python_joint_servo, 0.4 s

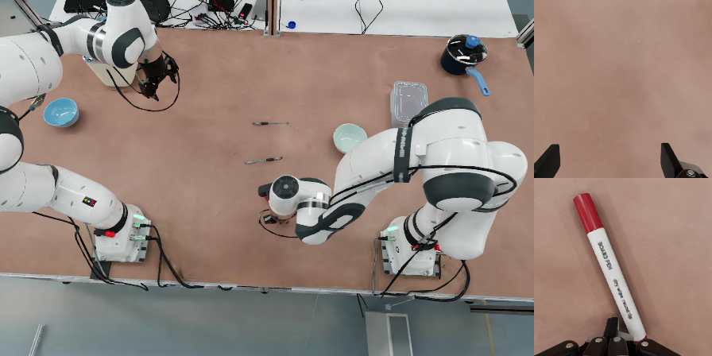R joints 79 17 6 -143 -2 160 67, 35 -58 18, 0 0 -100, 34 -94 0, 1. L joints -22 -15 0 -138 0 123 -78, 421 366 258, 0 0 -100, 84 -54 0, 89. Camera -249 -24 1133, 38 2 -93, 5 -100 0
right.servo_j([1.381, 0.303, 0.101, -2.493, -0.036, 2.801, 1.178])
right.gripper.move(0.001)
left.servo_j([-0.381, -0.256, -0.004, -2.413, -0.006, 2.149, -1.365])
left.gripper.move(0.089)

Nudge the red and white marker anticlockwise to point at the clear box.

right.servo_j([1.189, 0.226, 0.155, -2.632, -0.069, 2.860, 0.678])
right.gripper.move(0.000)
